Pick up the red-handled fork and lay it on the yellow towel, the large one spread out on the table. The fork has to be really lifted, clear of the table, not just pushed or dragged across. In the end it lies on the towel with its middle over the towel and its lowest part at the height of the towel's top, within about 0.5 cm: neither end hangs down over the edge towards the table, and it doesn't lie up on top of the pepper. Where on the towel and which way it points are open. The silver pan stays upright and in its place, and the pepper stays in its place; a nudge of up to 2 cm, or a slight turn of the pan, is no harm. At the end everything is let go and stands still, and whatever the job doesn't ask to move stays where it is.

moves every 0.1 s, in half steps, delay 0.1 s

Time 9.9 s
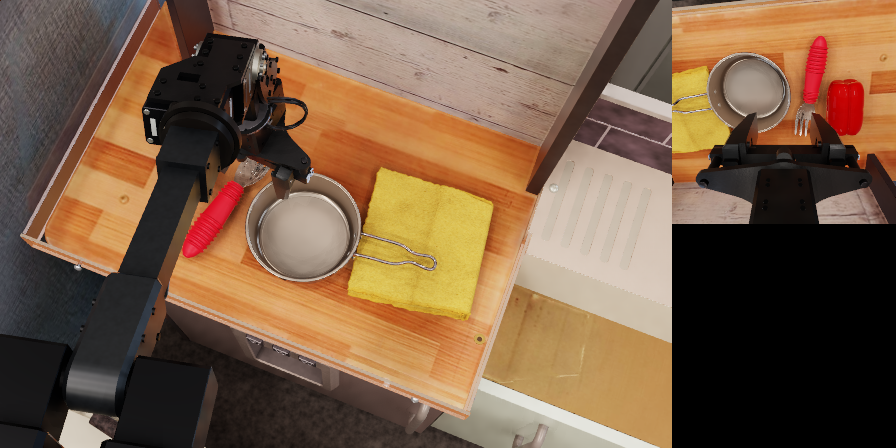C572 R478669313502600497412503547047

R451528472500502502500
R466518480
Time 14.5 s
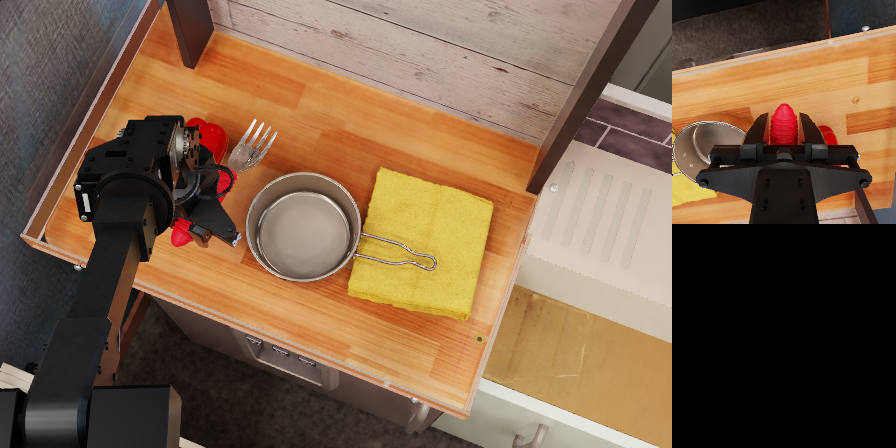C572 R467678306501600501416500555025

R506492505
R506492505
R504494502
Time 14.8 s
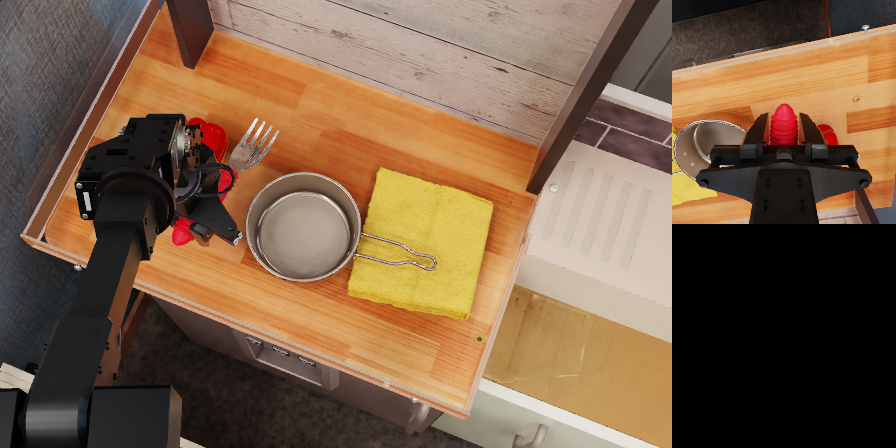C572 R467677307501600501416500555025

hold
hold
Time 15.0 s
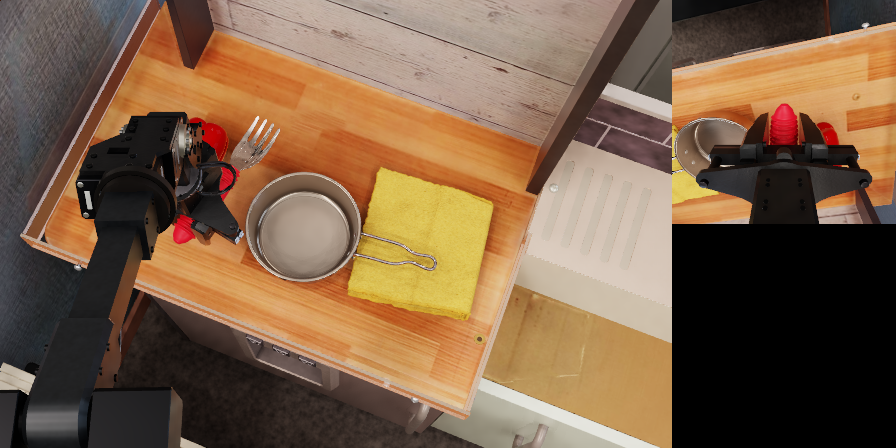C572 R467677307501600502417500555025

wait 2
R521496496500492500490
R542492488500482500490
R562492483500484500490
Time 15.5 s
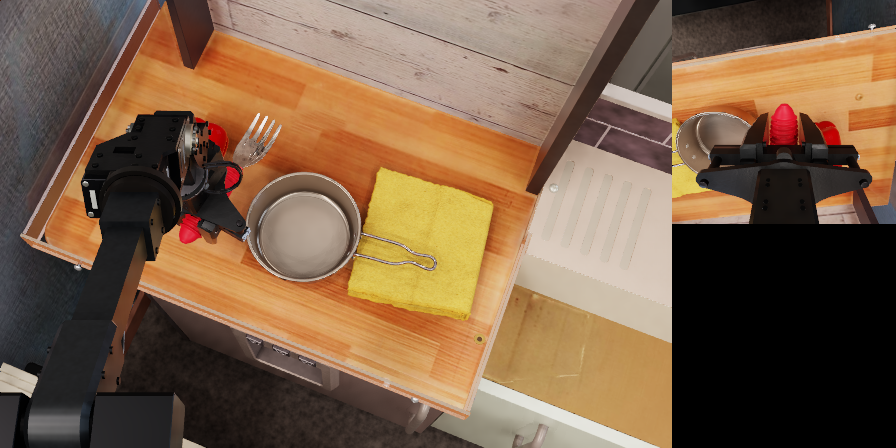C572 R470676307501600502413500550025

R569492479498488500490
R571494474496490502490
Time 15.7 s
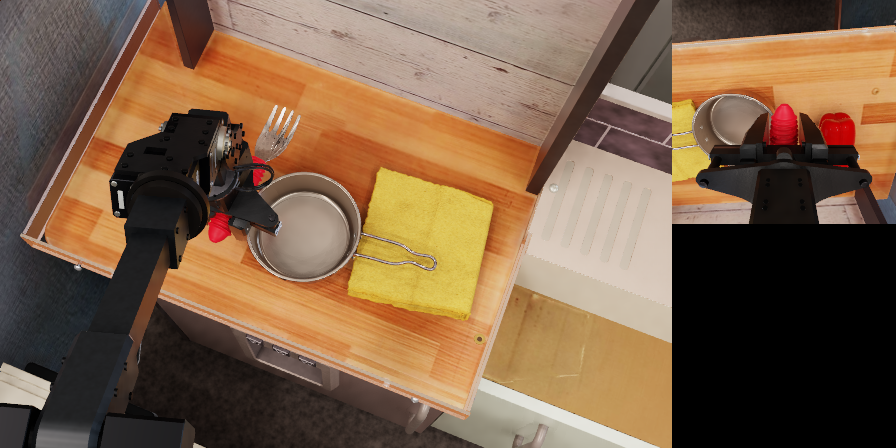C572 R477674306501600504410500543025

R571496474498492502490
R573498474498492502490
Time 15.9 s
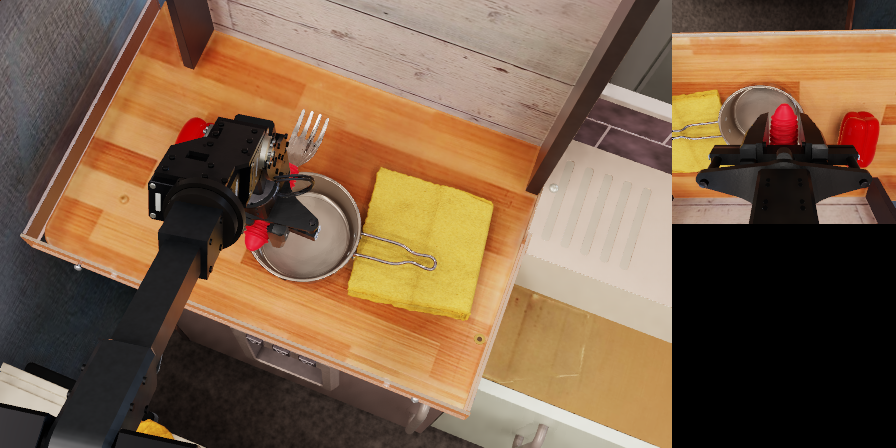C572 R486673304502600503407500537025

R571498476498490502490
R571500476500490502490
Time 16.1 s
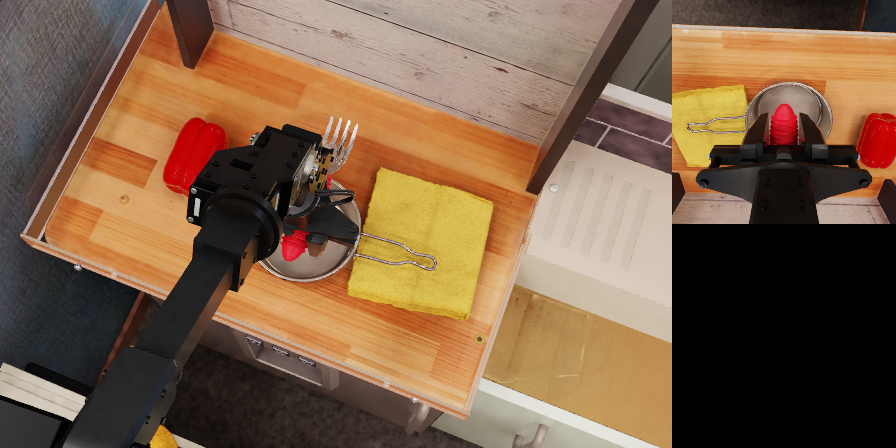C572 R492673302502600502406501533025

R571502476500492502490
R573500480500492500490
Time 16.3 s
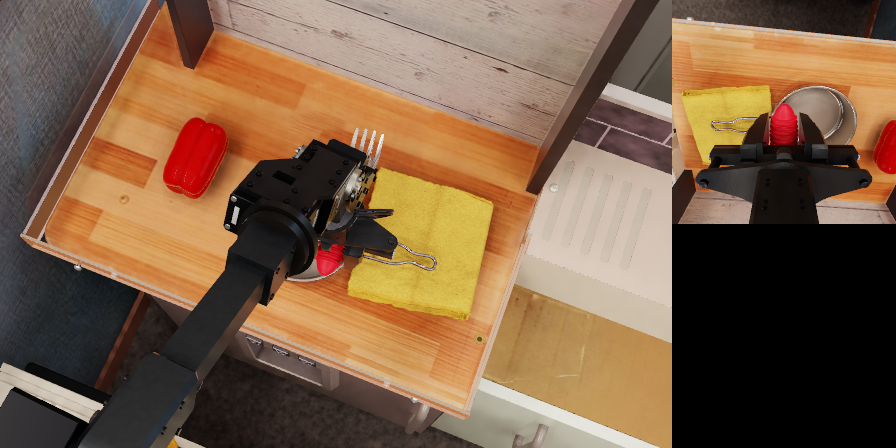C572 R501672299502600503404501527025

R571504480500490500490
R571510480498490502490
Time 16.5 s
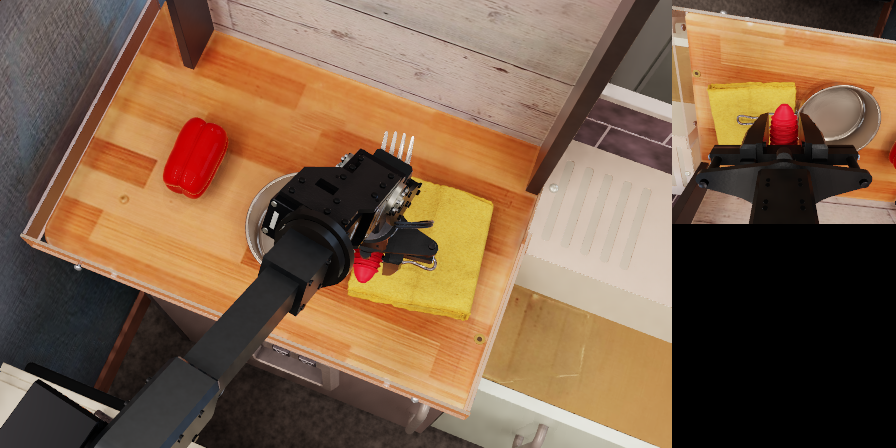C572 R506672298502600503403502523025

R571514480498490502490
R564530481498488502490
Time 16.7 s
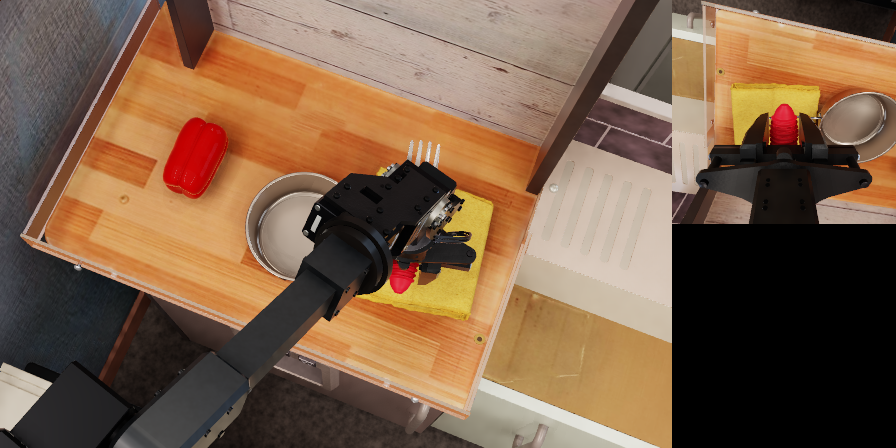C572 R513672296502600503402502518025

R556546482498486502490
R538542488500492502490
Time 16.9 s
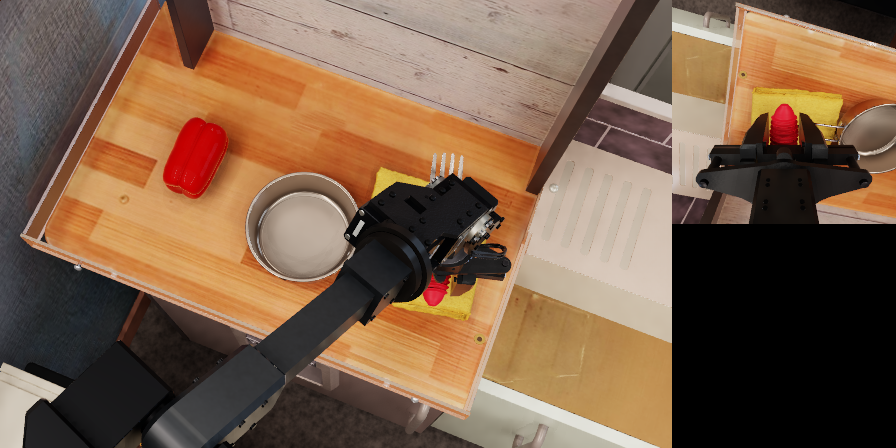C572 R520676293501600500401501510025

R521542496
R508550501
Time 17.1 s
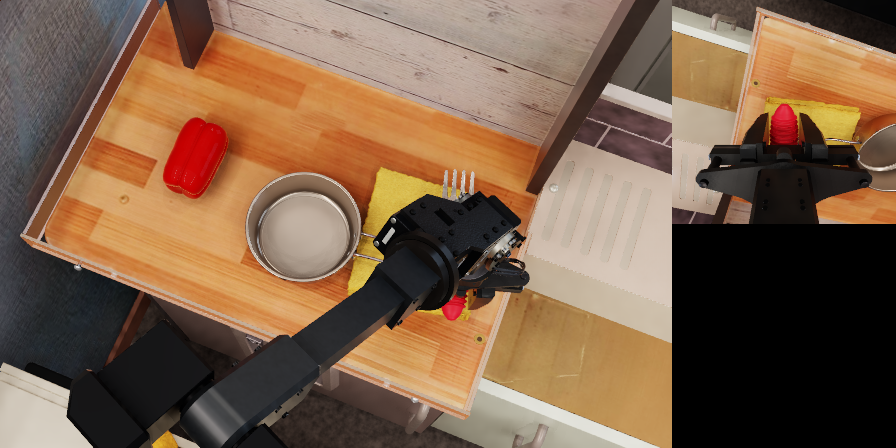C572 R523679292501600501400501510025

R500544500
R496532498
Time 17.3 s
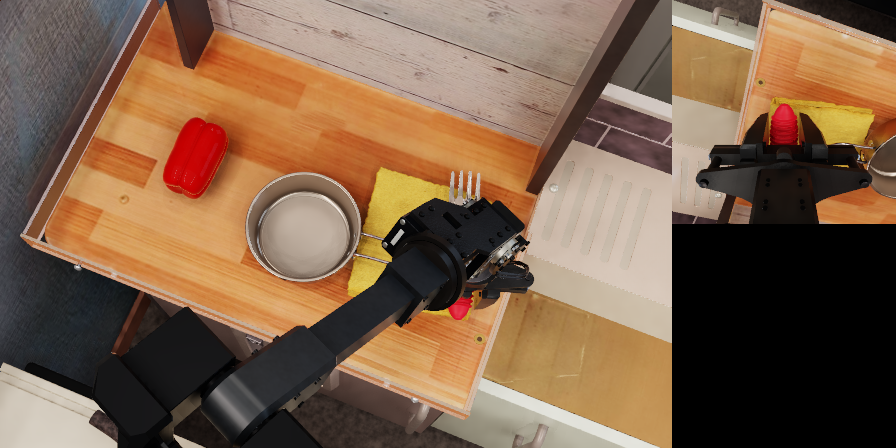C572 R524683293502600502400502510025

R496518498500500500514
R496510498498500502512
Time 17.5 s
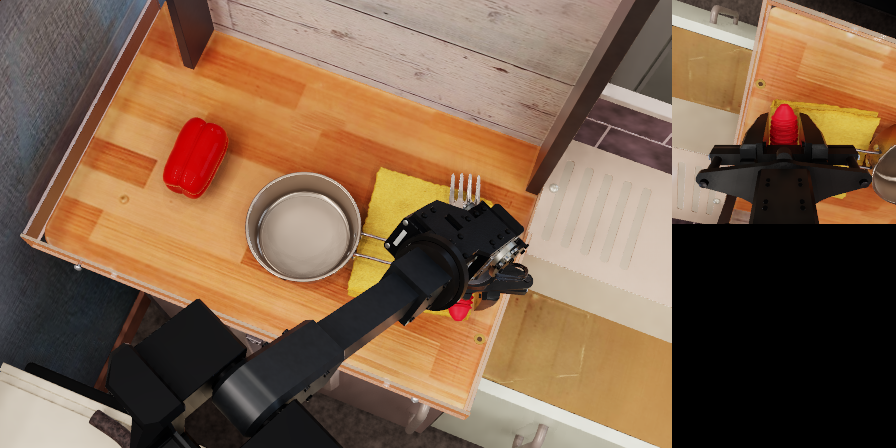C572 R524684293502600502400502510025

R496508498500500502510
R496508498
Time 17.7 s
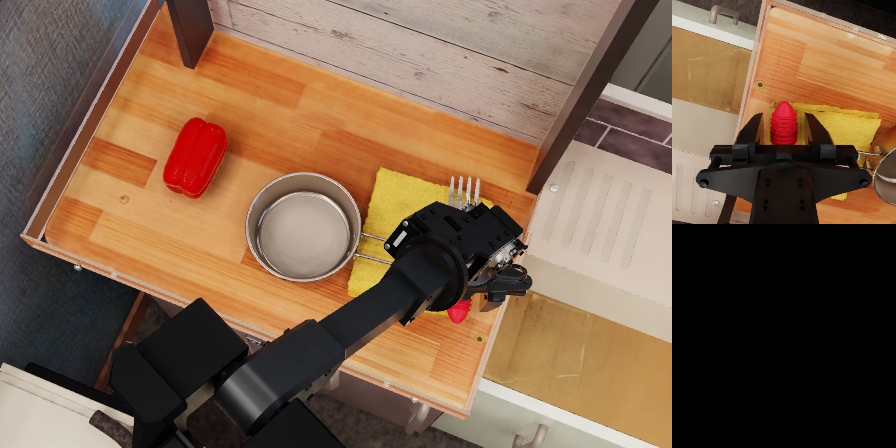C572 R524685293502600502400502509035

R496506498
R496506498
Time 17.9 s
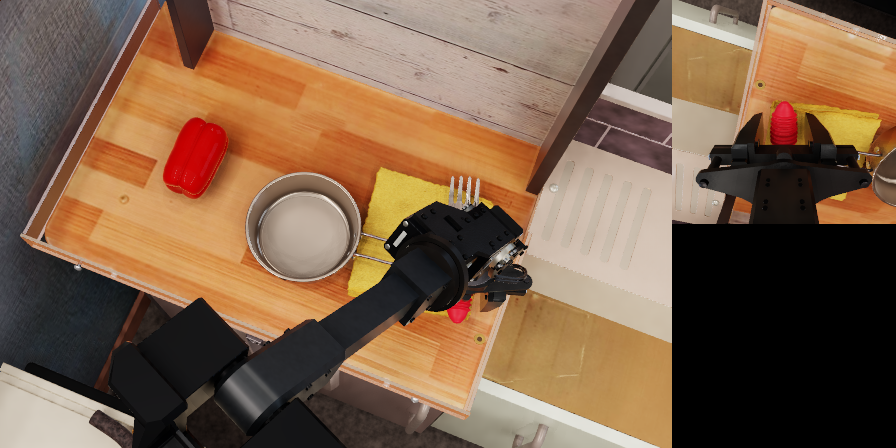C572 R524685293502600502400502509036

R498488498
R498470498
R498446498500500500508
R496430498500500498508
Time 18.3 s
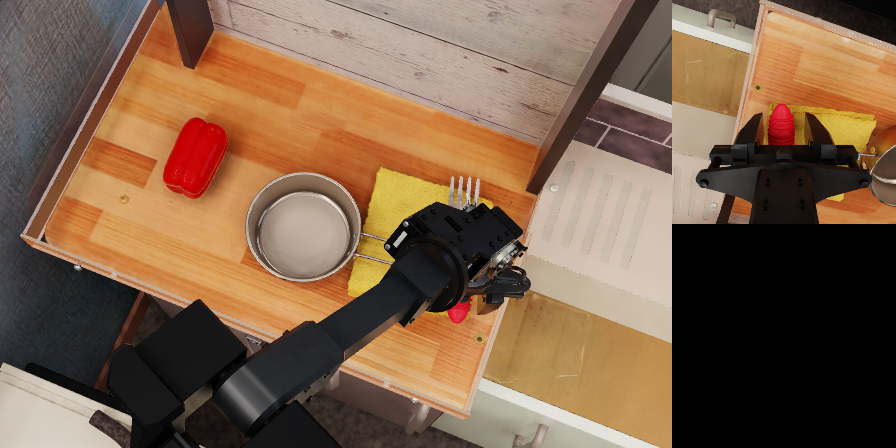C572 R523683292500600500400500509037

R496426498502500496514
R496430496502500496510
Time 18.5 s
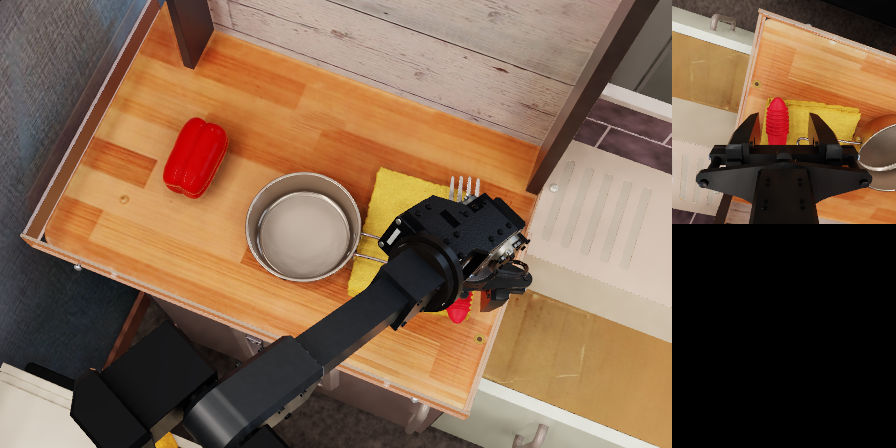C572 R522675292499600501400499509047

R498458498502500498506
R502482500
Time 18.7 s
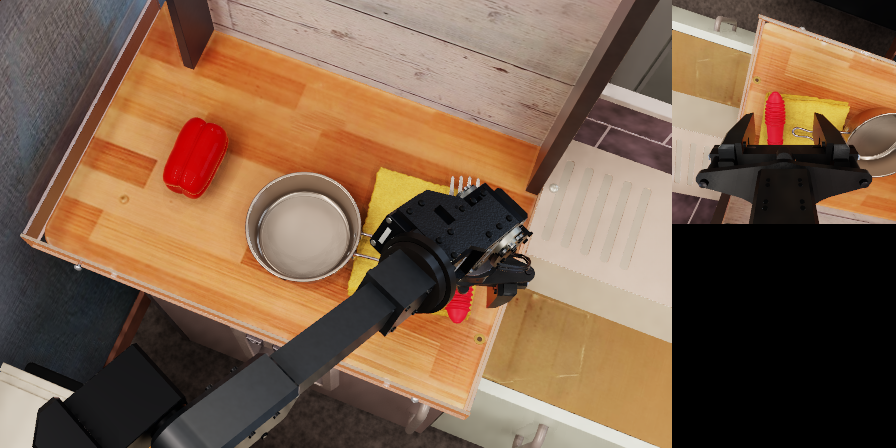C572 R522671291500600501400500509052

R502494500
R502494500
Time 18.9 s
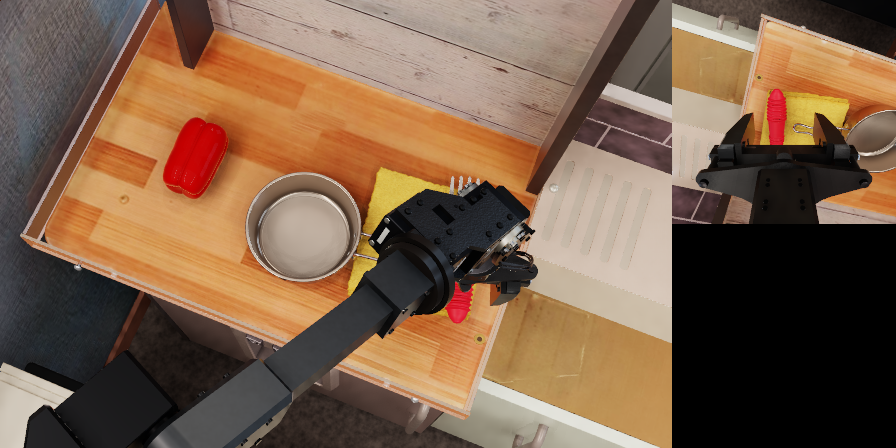C572 R522670291500600502400500509053

R502494500
R502496500
hold
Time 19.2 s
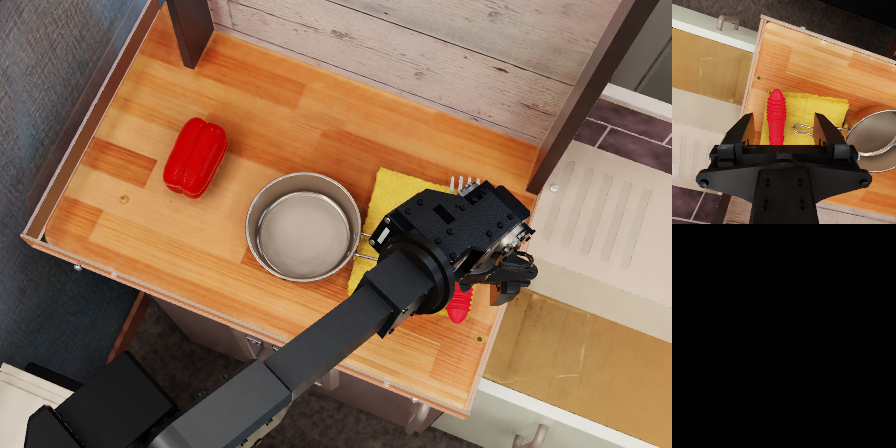C572 R522670291500600501400500509053

hold
hold
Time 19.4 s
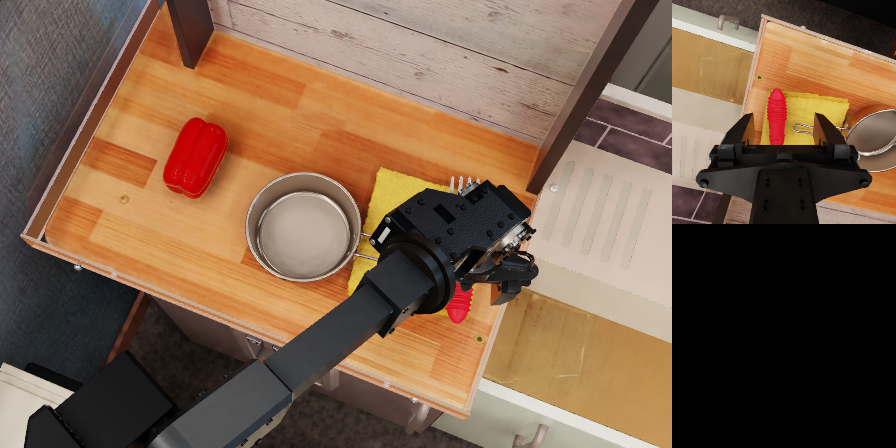C572 R522670291500600501400500509053

hold
hold
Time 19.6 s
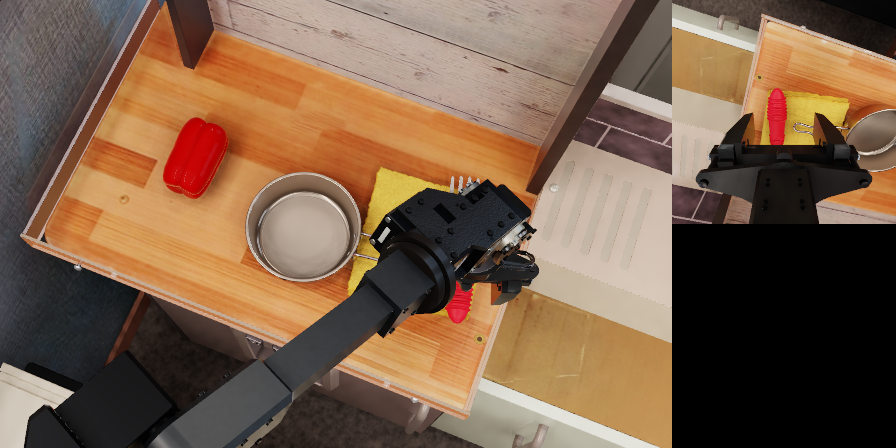C572 R522670291500600502400500509053

hold
hold
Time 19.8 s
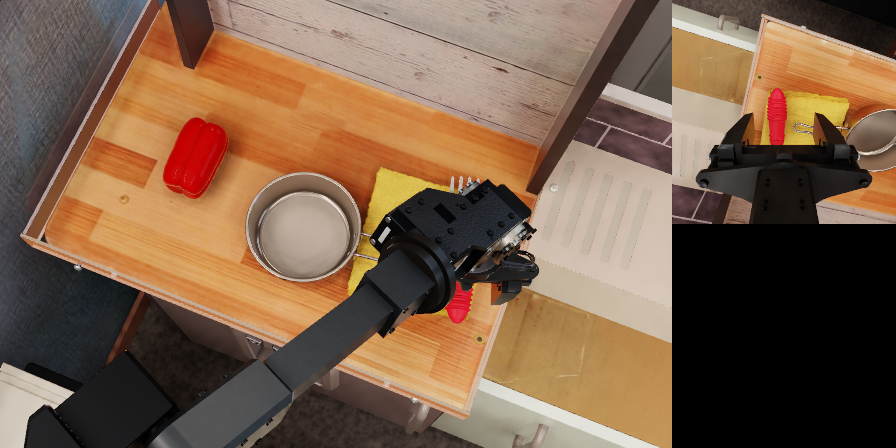C572 R522670291500600502400500509053

hold
hold
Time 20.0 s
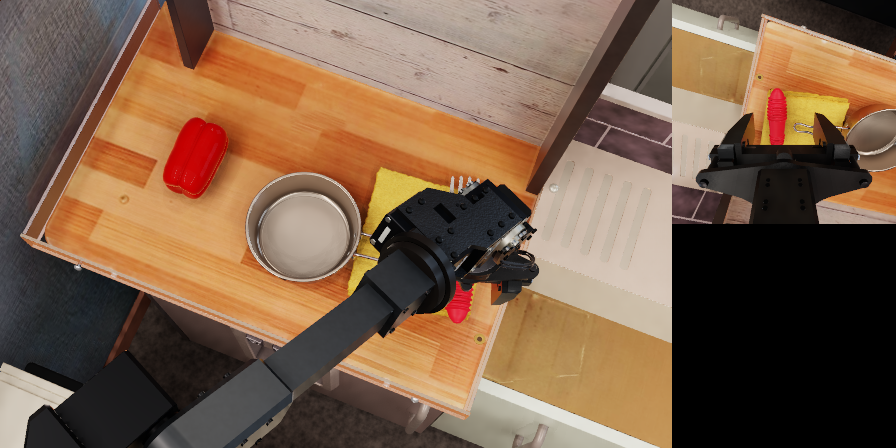C572 R522670291500600502400500509053

hold
hold
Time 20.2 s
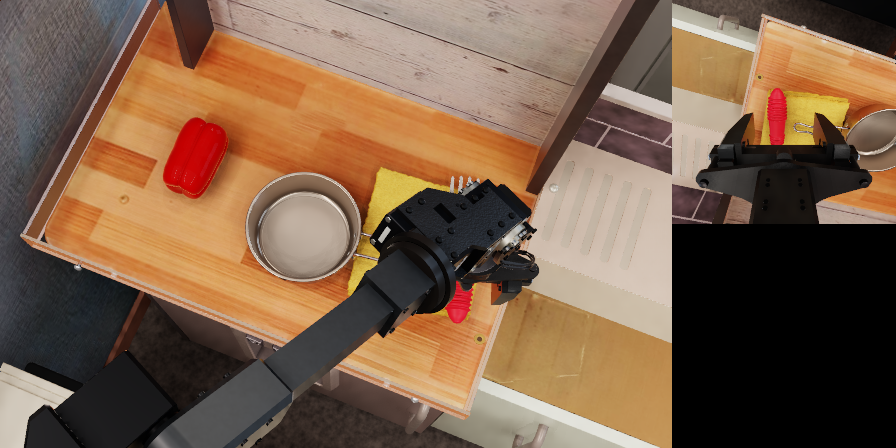C572 R522670291500600502400500509053

hold
hold
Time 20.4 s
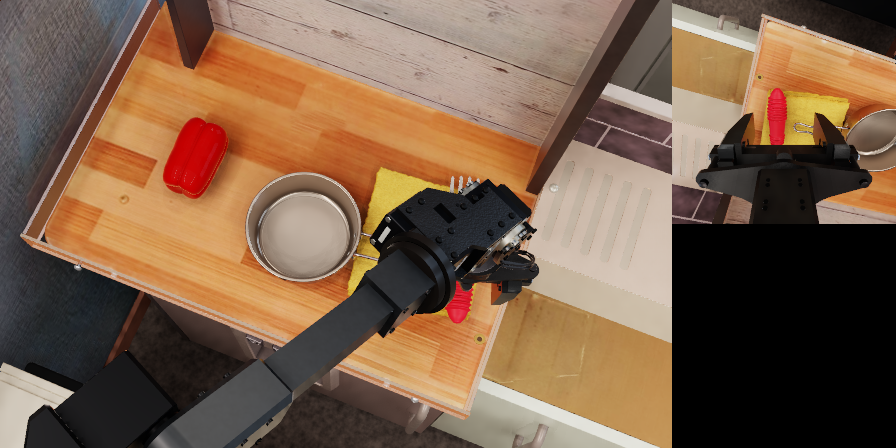C572 R522670291500600502400500509053

done
